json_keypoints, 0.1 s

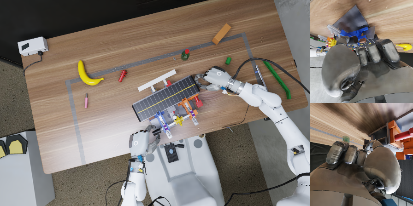R 552 -171 81, 13 47 -87, -95 -19 -25, 0, tips -53 -160 223, -53 -164 222, -28 -145 132, -7 -147 129, 13 -153 122. L 370 95 133, 11 -49 -87, 98 21 0, 19, tips -65 153 216, -66 183 218, -33 152 123, -12 154 120, 8 159 113. Camera 404 98 1133, 10 -3 -99, -28 -96 0
{"right": {"points": [535.6, -228.2, 185.3, 561.2, -169.4, 83.3, 542.2, -173.3, 78.3], "thumb": [-53.2, -160.0, 223.4], "index": [-53.4, -163.8, 222.4], "middle": [-28.2, -145.3, 131.9], "ring": [-7.1, -146.8, 129.0], "little": [12.7, -152.8, 121.9]}, "left": {"points": [356.8, 153.1, 237.1, 389.1, 99.1, 133.0, 351.0, 90.7, 132.9], "thumb": [-64.6, 153.0, 215.9], "index": [-66.1, 183.1, 218.4], "middle": [-32.6, 151.7, 122.7], "ring": [-11.7, 153.7, 120.4], "little": [8.2, 159.4, 113.2]}}

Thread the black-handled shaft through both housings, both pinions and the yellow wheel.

{"right": {"points": [531.7, -222.3, 182.0, 556.1, -162.8, 80.3, 537.1, -166.8, 75.3], "index": [-53.4, -163.7, 222.4]}, "left": {"points": [357.7, 150.4, 236.9, 380.5, 94.0, 133.0, 361.0, 89.7, 133.0], "thumb": [-64.9, 152.4, 216.2], "index": [-66.2, 183.3, 218.4], "middle": [-32.7, 151.8, 122.5]}}
